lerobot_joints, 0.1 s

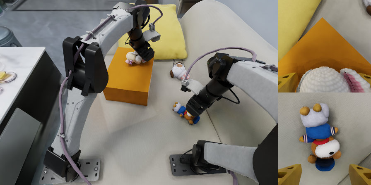R joints -13 73 48 -61 -6 -53, 206 -257 82, 9 9 -99, 65 -76 -1, 58. L joints -29 140 143 -68 8 28, 485 -58 141, 29 -30 -91, -84 -54 -9, 70. Camera -52 -1 559, 58 -4 -82, -5 -100 1
{"right_j1.pos": -12.9, "right_j2.pos": 72.8, "right_j3.pos": 47.7, "right_j4.pos": -61.1, "right_j5.pos": -6.1, "right_j6.pos": -52.7, "right_grip.pos": 62, "left_j1.pos": -28.8, "left_j2.pos": 140.5, "left_j3.pos": 142.6, "left_j4.pos": -68.4, "left_j5.pos": 7.7, "left_j6.pos": 28.3, "left_grip.pos": 74}

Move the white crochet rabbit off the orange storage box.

{"right_j1.pos": -12.9, "right_j2.pos": 72.8, "right_j3.pos": 47.7, "right_j4.pos": -61.1, "right_j5.pos": -6.1, "right_j6.pos": -52.7, "right_grip.pos": 63, "left_j1.pos": -28.5, "left_j2.pos": 140.7, "left_j3.pos": 142.6, "left_j4.pos": -69.0, "left_j5.pos": 7.2, "left_j6.pos": 27.8, "left_grip.pos": 62}
